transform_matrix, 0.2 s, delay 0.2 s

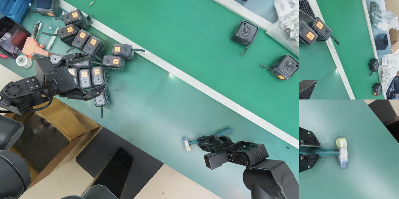R 325 -167 18, -32 20 -93, 54 84 0, 16. L 263 329 221, 78 -22 -59, -26 -97 2, 108. Camera 296 127 749, 1 2 -100, 69 -72 -1
right matrix: -0.777 0.542 -0.319 0.325 0.504 0.840 0.201 -0.167 0.377 -0.004 -0.926 0.018; gripper: 0.016
left matrix: 0.572 -0.258 0.778 0.263 -0.137 -0.966 -0.220 0.329 0.809 0.019 -0.588 0.221; gripper: 0.108

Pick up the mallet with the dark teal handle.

right matrix: -0.645 0.716 -0.267 0.329 0.666 0.698 0.265 -0.165 0.376 -0.007 -0.927 0.049; gripper: 0.000
